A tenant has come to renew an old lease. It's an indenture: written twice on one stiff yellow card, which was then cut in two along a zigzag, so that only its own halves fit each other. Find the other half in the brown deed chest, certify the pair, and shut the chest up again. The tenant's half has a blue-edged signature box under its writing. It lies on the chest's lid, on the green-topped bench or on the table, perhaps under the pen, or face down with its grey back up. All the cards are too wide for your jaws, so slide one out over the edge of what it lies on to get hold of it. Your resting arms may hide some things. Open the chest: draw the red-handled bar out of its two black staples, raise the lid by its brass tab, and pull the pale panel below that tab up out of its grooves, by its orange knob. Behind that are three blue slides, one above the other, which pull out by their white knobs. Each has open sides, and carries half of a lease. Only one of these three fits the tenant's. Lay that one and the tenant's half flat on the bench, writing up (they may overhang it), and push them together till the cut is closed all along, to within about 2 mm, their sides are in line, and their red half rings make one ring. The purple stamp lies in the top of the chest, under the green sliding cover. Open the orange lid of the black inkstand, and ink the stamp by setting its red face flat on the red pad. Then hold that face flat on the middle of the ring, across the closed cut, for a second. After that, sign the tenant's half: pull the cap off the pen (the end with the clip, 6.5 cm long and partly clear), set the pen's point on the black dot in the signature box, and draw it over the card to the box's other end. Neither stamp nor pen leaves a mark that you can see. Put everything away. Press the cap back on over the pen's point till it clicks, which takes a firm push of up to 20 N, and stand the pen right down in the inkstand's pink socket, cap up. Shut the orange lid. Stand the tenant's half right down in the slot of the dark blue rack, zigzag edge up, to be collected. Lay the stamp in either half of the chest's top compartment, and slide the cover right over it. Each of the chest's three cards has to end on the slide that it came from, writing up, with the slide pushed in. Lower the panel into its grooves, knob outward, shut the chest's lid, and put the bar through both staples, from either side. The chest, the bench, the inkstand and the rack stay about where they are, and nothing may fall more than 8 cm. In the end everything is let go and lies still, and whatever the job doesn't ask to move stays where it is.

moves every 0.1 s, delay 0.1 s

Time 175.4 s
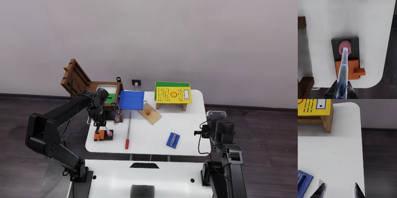C555 R569699346502567574600500497030 L437721358506600499498499400010

L500507501
L500506501
L500504501
L500502501
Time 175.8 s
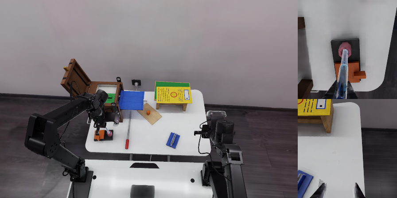C555 R569699346502567574600500497030 L437723358507600500498500400010

hold
hold
L500501501500500500525
L500501501500500500525
L500500500500500500519
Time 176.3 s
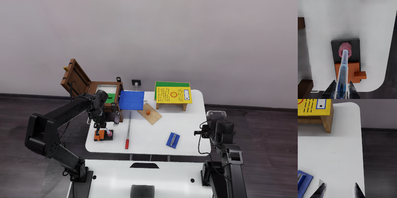C555 R569699346502567574600500497030 L437724358507600500498500400023

L500499501
hold
hold
hold
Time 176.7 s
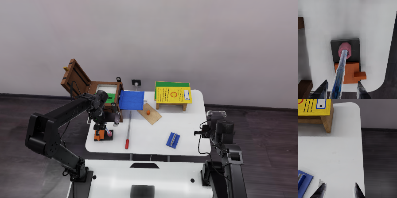C555 R569699346502567574600500497030 L437724358507600500498500400034

L500490498
L499481496498500501500
L499477496
L498478496
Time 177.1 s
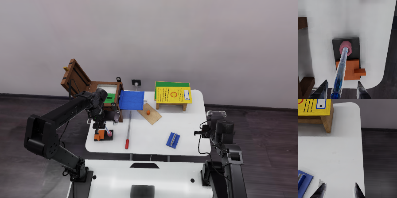C555 R569699346502567574600500497030 L437720358507600500498500400034

L499477496
L499475497
L515482508510499501500
L530490519521498501500
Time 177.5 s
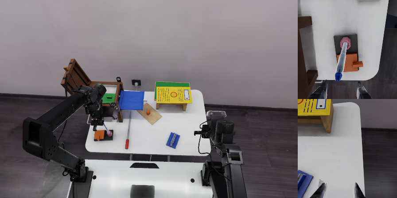C555 R569699346502567574600500497030 L437711358506600500497501400034

L548494528530497500500
L557495531534495499500
L562496531536494499500
L561497532537493498500
